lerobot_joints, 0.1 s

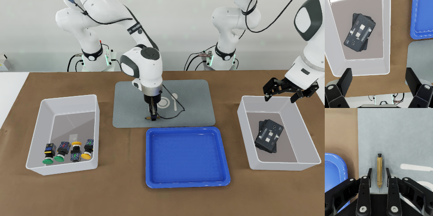R joints 17 18 20 -120 -18 143 137, 489 -43 21, 14 1 -99, -99 -7 -14, 30. L joints -10 12 6 -84 -2 91 5, 601 399 281, -10 -1 -100, -10 -99 2, 88. Camera 1037 -33 853, -58 3 -81, 3 100 2
{"right_j1.pos": 16.7, "right_j2.pos": 17.8, "right_j3.pos": 20.4, "right_j4.pos": -120.2, "right_j5.pos": -18.1, "right_j6.pos": 143.5, "right_j7.pos": 136.7, "right_grip.pos": 34, "left_j1.pos": -9.5, "left_j2.pos": 11.6, "left_j3.pos": 5.7, "left_j4.pos": -84.3, "left_j5.pos": -1.9, "left_j6.pos": 91.3, "left_j7.pos": 4.9, "left_grip.pos": 100}

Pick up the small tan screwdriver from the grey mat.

{"right_j1.pos": 12.5, "right_j2.pos": 9.7, "right_j3.pos": 23.0, "right_j4.pos": -124.2, "right_j5.pos": -10.3, "right_j6.pos": 142.7, "right_j7.pos": 120.1, "right_grip.pos": 34, "left_j1.pos": -9.5, "left_j2.pos": 11.6, "left_j3.pos": 5.7, "left_j4.pos": -84.3, "left_j5.pos": -1.9, "left_j6.pos": 91.3, "left_j7.pos": 4.9, "left_grip.pos": 100}
